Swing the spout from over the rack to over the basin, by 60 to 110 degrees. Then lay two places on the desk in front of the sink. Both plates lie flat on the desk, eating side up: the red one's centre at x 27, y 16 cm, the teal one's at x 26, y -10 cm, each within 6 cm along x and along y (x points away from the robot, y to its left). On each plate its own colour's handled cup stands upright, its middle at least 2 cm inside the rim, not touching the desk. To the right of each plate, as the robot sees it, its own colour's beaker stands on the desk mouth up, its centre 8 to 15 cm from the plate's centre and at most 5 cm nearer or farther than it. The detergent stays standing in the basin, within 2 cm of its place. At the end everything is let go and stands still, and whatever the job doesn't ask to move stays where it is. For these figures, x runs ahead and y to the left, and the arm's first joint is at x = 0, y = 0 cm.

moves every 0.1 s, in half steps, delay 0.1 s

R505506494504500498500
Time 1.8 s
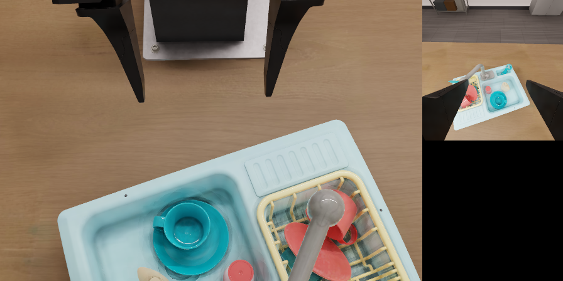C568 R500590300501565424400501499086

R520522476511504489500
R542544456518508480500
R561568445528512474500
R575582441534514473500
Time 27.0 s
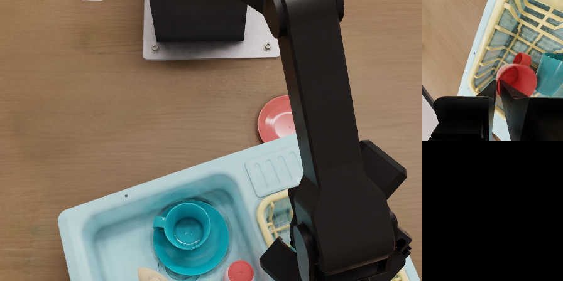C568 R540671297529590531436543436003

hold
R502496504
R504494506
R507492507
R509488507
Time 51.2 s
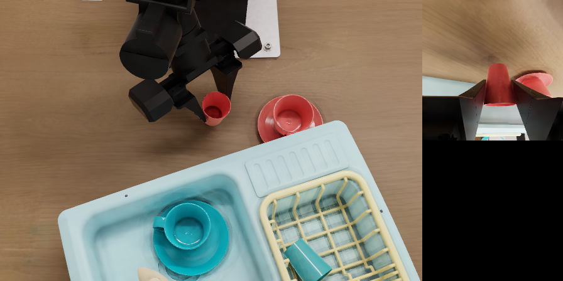C568 R503685337529587460582499557033

R505520484
R503514490
R503510492
R502506496
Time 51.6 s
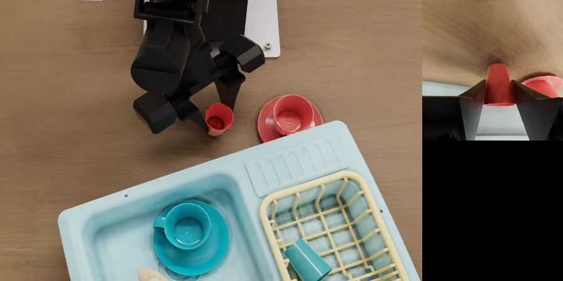C568 R504688335528587461583499556033

hold
R500500500500500500522
R502498500500500500522
R500500500500500500521
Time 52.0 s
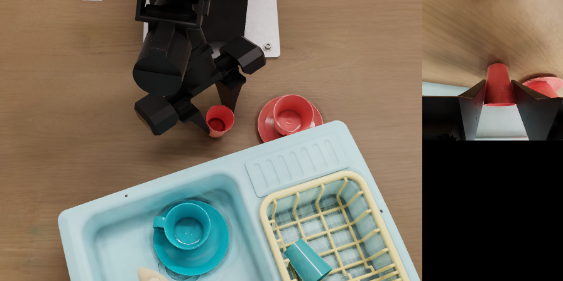C568 R504689334528587460583499556043

hold
hold
hold
hold
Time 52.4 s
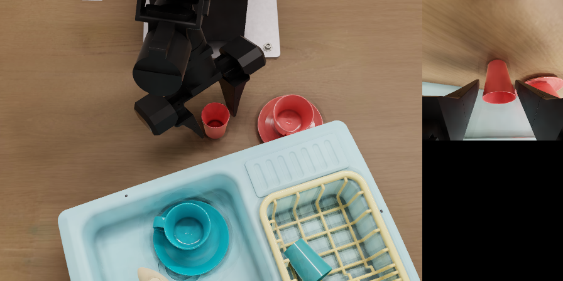C568 R504689334528587460583499556053

hold
R489466513
R478432526
R478420500510514501500
R487422467520524502500
R487418437520534504514
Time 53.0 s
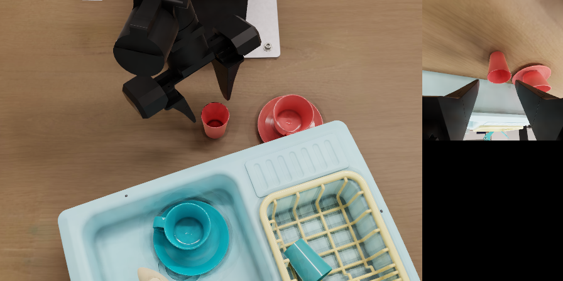C568 R501677335526589463585497552053

R487422439523534506514
R489422439522532504506
R487422439522532504500
R491456465512520503500
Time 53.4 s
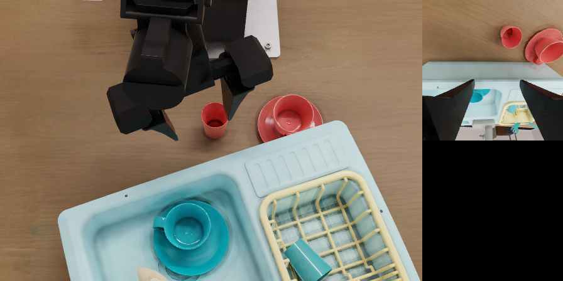C568 R499661322515595473595494530067

R497486488504508502500
hold
hold
hold
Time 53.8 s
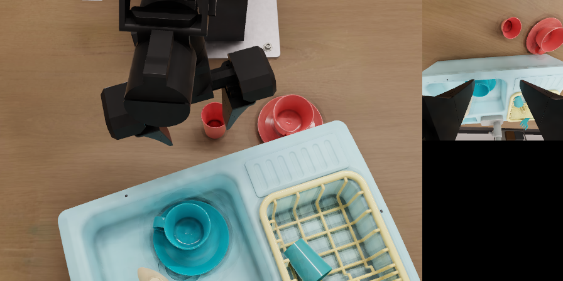C568 R498658319512596476597494524067

hold
R497502488500502500500
R493510462504508502500
R486524431508516505500
R482538409509520507500
R482550409509522509500
